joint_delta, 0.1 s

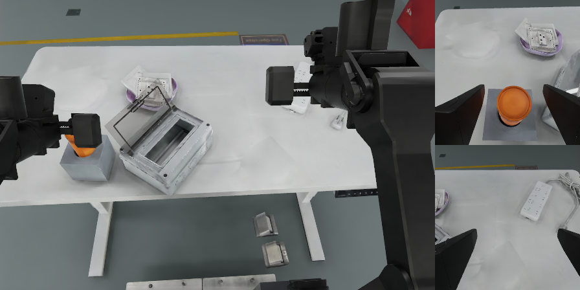R joints 0 79 104 -65 1 0, 350 -254 281, 77 -2 -64, -2 -100 1, 86. L joints -3 69 71 -40 0 0, 356 229 180, 78 -5 -63, -6 -100 0, 62. Camera -33 -50 639, 57 -6 -82, -6 -100 3

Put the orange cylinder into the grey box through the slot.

L500497486511500500501
